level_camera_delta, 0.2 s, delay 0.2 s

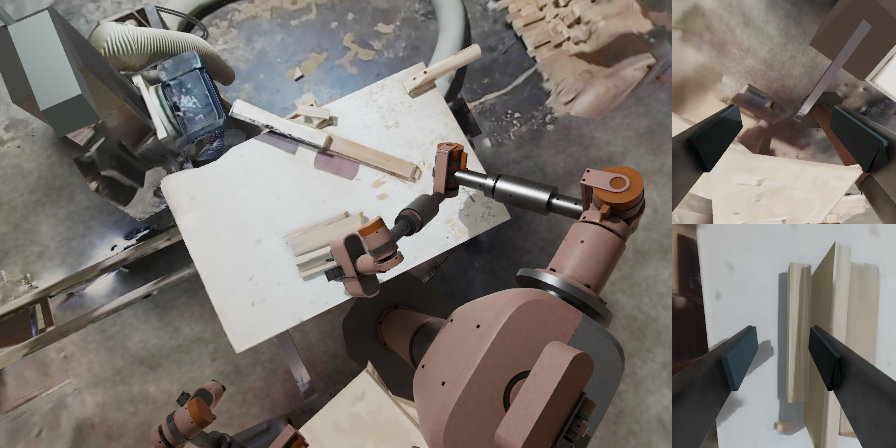R 1 1158 64, -38 93 0, -37 -15 92, 45. L -299 1142 -259, 1 100 -2, 57 1 82, 78. Camera 1275, 0 99 15, 100 0 0

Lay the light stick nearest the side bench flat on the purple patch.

R499513504500500500498 L500500500500500500500
